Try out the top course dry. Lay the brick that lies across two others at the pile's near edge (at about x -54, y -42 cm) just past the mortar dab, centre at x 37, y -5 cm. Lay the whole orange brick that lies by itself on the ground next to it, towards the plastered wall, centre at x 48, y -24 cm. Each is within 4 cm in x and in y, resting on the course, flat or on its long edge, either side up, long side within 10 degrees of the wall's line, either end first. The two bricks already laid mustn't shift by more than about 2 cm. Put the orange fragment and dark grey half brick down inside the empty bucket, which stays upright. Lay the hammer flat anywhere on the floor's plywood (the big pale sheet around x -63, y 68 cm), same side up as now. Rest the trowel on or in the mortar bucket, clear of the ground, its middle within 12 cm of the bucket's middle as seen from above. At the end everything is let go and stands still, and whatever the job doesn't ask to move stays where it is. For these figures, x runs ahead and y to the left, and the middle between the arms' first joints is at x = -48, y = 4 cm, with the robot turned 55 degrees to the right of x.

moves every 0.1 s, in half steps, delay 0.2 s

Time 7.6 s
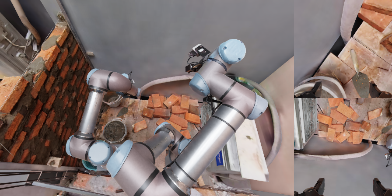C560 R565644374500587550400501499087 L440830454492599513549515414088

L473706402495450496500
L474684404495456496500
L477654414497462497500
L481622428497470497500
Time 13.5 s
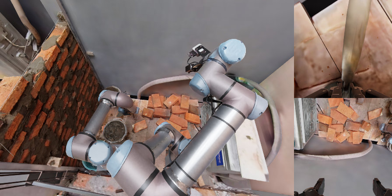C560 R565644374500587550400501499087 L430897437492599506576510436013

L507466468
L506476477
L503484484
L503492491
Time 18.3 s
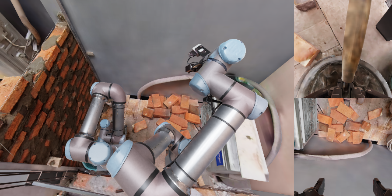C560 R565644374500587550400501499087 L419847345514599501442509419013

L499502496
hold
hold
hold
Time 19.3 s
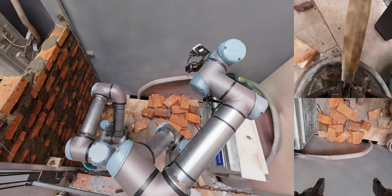C560 R565644374500587550400501499087 L419851344514599500441508419013

L501546503
L499546502
L499546502
L499548502
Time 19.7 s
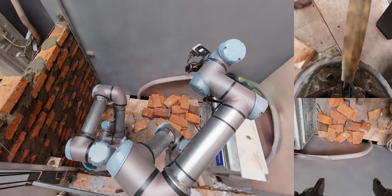C560 R565644374500587550400501499087 L419856344514599500441508419013

L499550502
L499550502
L499550502
L499546502
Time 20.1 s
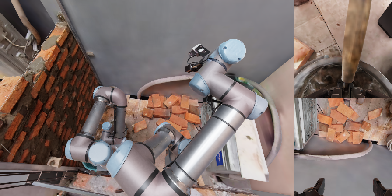C560 R565644374500587550400501499087 L419862344514599500441508419013

L499534502500500500537
L499522502500500500537
L499512502500500500537
L501506503500500500537
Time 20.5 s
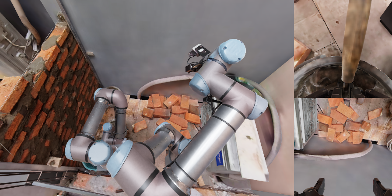C560 R565644374500587550400501499087 L419866344514599500441508419013

L501504503500500500531
L499502502500500500515
hold
hold
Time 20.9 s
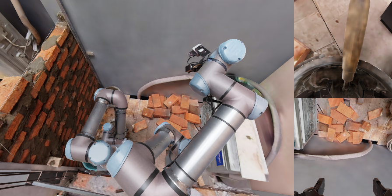C560 R565644374500587550400501499087 L419868344514599500441508419050

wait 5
L502486501500500500538
L502474501500500500538
L502464501500500500538
L502456501500500500538
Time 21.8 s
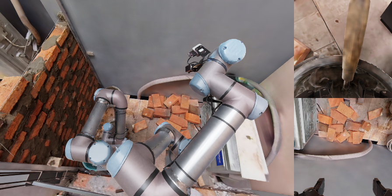C560 R565644374500587550400501499087 L419867344514599500441508419050

L502452501500500500529
L502452501500500500513
L502450501
L502456501
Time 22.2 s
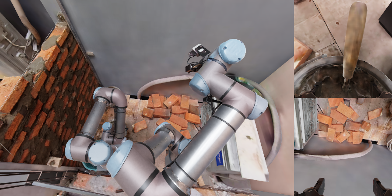C560 R565644374500587550400501499087 L419863344514599500441508419088

L502468501
L500478500
L500488500
L500494500
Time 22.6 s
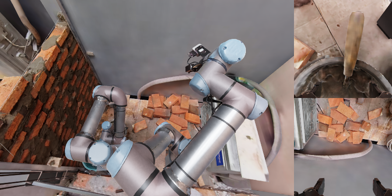C560 R565644374500587550400501499087 L419858344514599500441508419088

hold
hold
hold
hold
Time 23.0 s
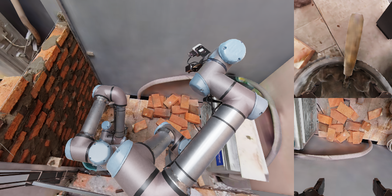C560 R565644374500587550400501499087 L419856344514599500441508419088

L518480502496512499500
L553434499487540494500
L586388490478566490500
L593374481474574489500
L575396479480560491500
L551430482485540495500
L528460486492522497500
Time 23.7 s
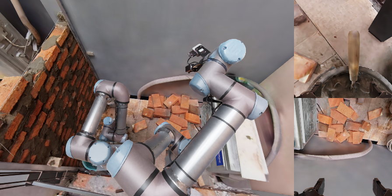C560 R565644374500587550400501499087 L427846344516598490426505433088

L513480492496510499500
L506492496
L503496497
hold
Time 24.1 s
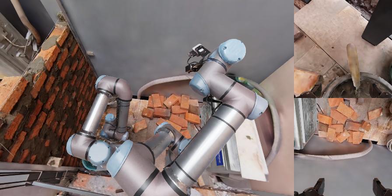C560 R565644374500587550400501499087 L432840342516597484418504443088

hold
hold
L505508504498502499500
L523526514496510499500
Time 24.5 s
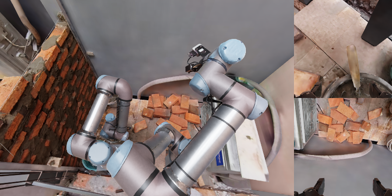C560 R565644374500587550400501499087 L432839342516597483418504443088

L551552530495520496500
L587582547491532495500
L626608558487544494500
L664630565484554492500
L701640567482562490500
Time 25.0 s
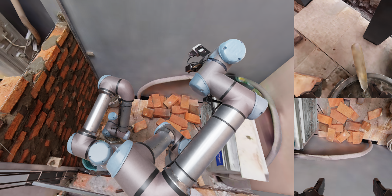C560 R565644374500587550400501499087 L437844345516597480414504449088

L665610551486550493500
L690610544484554492500
L712606535482558492500
L744606523479564493500
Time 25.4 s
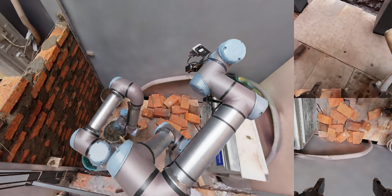C560 R565644374500587550400501499087 L458859353513595470405504470088

L698582514483552494500
L710574499481552493500
L713562485481552493500
L719556472480552495500
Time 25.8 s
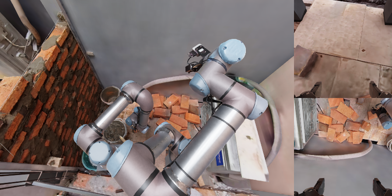C560 R565644374500587550400501499087 L486872356507591460400506496088

L712546463482550496500
L684534458484544497500
L638524463488534498500
L590516472492522497500
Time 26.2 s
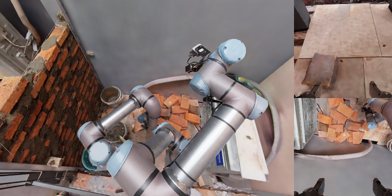C560 R565644374500587550400501499087 L509878354501588453401508514088

L550510483496512499500
L524506491498506499500
L510504495
L503504497
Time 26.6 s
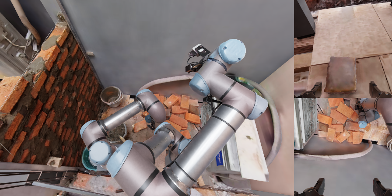C560 R565644374500587550400501499087 L522880350496586449404510524088

hold
hold
hold
hold
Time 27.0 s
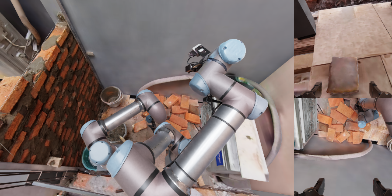C560 R565644374500587550400501499087 L523880350496586449404510525088

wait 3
L501510496
L501520492
L503530486
L504538482
L505542480
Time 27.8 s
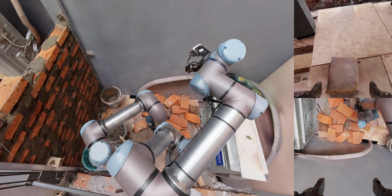C560 R565644374500587550400501499087 L523881349496586449404510525088

L503542480
L503542478
L502542477
L500542475
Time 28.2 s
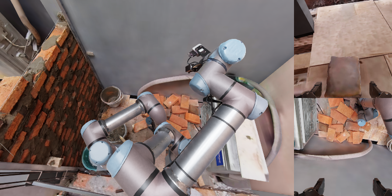C560 R565644374500587550400501499087 L523887347496586449404510525088

L500542475
L500542475
L498542474
L498542474
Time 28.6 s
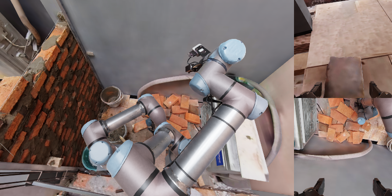C560 R565644374500587550400501499087 L523891344496586449404510525088

L499538478
L500528483500500500460
L501518490500500500460
L502510494500500500460
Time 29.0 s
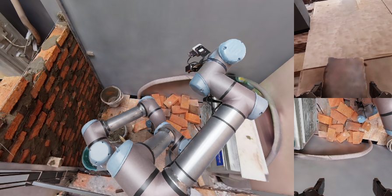C560 R565644374500587550400501499087 L523896342496586449404510525088

L501504496
L501502498500500500460
L498496499500500500460
L498496499500500500460
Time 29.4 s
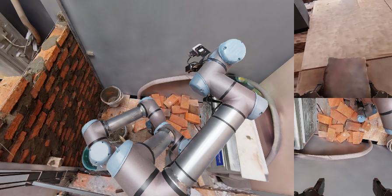C560 R565644374500587550400501499087 L523897341496586449404510525080

L498496499
L498496499
L498496499
hold
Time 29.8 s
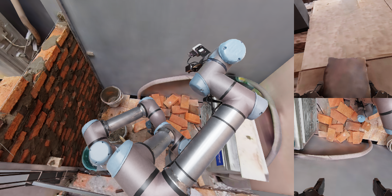C560 R565644374500587550400501499087 L523897341496586449404510525080

L494488504
L489480509
L483472513
L481466519
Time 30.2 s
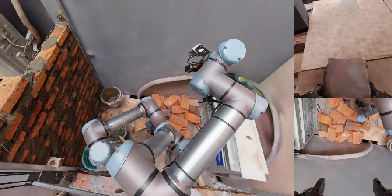C560 R565644374500587550400501499087 L522897340496586449404510525080

L478464520
L478462522
L478462522
L480464521
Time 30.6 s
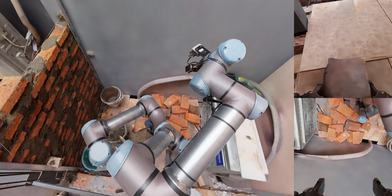C560 R565644374500587550400501499087 L519893342495586449404510525080

L486472516
L492482512
L497490508
L500494506
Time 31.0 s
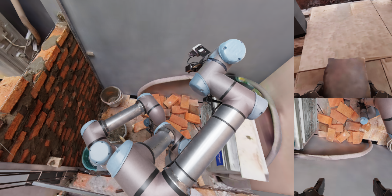C560 R565644374500587550400501499087 L516889344495586449404510525080

L502496505
L503498503
L503498503
L503500503
hold
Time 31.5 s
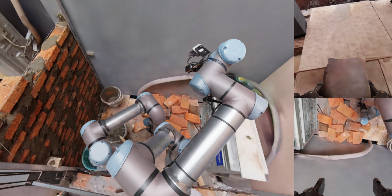C560 R565644374500587550400501499087 L516888345496586449404510525080

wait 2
L483488526504492501490
L431452584511474506490
L355408651521448512490
L364414637519452511490
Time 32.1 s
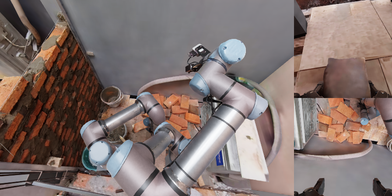C560 R565644374500587550400501499087 L515887347497586450403510524080

L301384664526434515490
L342410619519450513490
L311396619522442516490
L326408594518450515490
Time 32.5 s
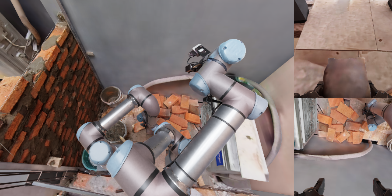C560 R565644374500587550400501499087 L497876365503591458400504501080

L365430567513462511490
L410452541508474507490
L449474520505486504490
L474486508502492501490
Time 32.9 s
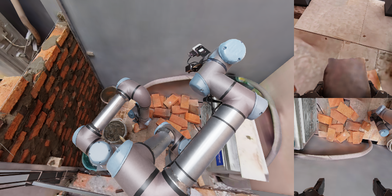C560 R565644374500587550400501499087 L480867375505593465401499484080

L489494502
L494498500
hold
hold
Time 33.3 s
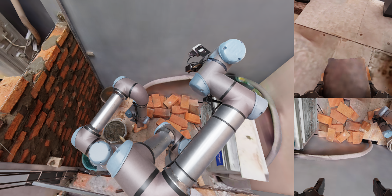C560 R565644374500587550400501499087 L475864377506594467402499480080

hold
L495496521502496501490
L474480586508486503490
L432452680515470505490
L367410780522452510490
L376418747518458508490
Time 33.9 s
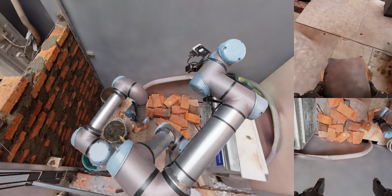C560 R565644374500587550400501499087 L474863380506594467403499477080

L397434687514468507490
L339402720518458508490
L371422665513468506490
L282370727519452511490
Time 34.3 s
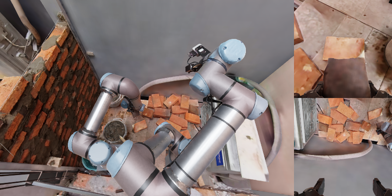C560 R565644374500587550400501499087 L459854411508597477409498459080

L320392677516462510490
L357416633512472508490
L290378654515462512490
L334404614512472508490
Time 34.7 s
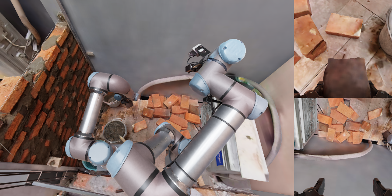C560 R565644374500587550400501499087 L438841434508599485417498444080

L257360638515460512490
L305386604511468510490
L277368601511464512490
L332400569507474509490
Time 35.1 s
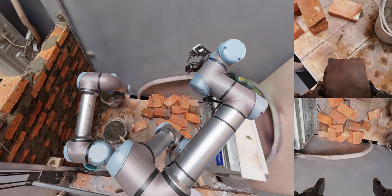C560 R565644374500587550400501499087 L415828449506599491425498433080

L352412555508478507490
L401440536504486506490
L437462523503492503490
L466476514
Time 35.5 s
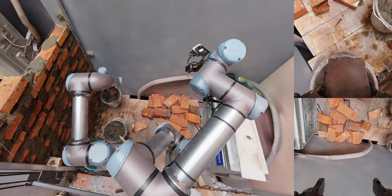C560 R565644374500587550400501499087 L395817457503600495433498425080

L482488509
L492492506
L496494505
L499496504
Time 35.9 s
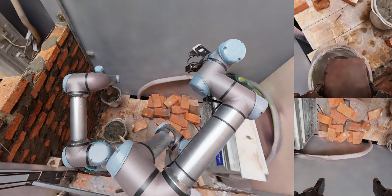C560 R565644374500587550400501499087 L391814458503600495435498424080

hold
hold
hold
hold
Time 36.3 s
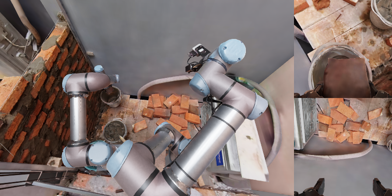C560 R565644374500587550400501499087 L390814459502600495435498424080

L501514504
L497552520502496501490
L493608538502494501490
L489676549503492503490
L485732554503488503490
L488698542503490503490
L486724529504490501490
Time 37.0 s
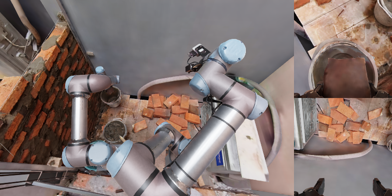C560 R565644374500587550400501499087 L390827464502600497436499423080

L487738513504488501490
L486750497504488501490
L488738485504488501490
L490692480503492503490
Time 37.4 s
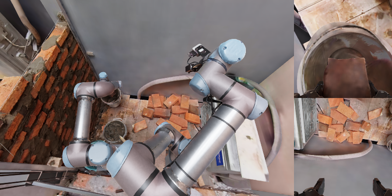C560 R565644374500587550400501499087 L388853469501600499440500420080

L494632481501494503490
L495580484
L498544489
L499524491
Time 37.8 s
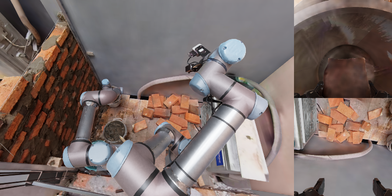C560 R565644374500587550400501499087 L387873467500600500442500418080

L499516491
L500512494
L500508494
L499506496
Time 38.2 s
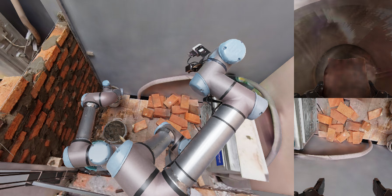C560 R565644374500587550400501499087 L387877467500600500443500418080

hold
hold
hold
hold
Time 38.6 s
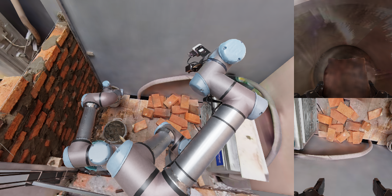C560 R565644374500587550400501499087 L387878466500600500443499418080

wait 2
L500508500
L502518501
L502526501
L500534500
L501536498
L501532498
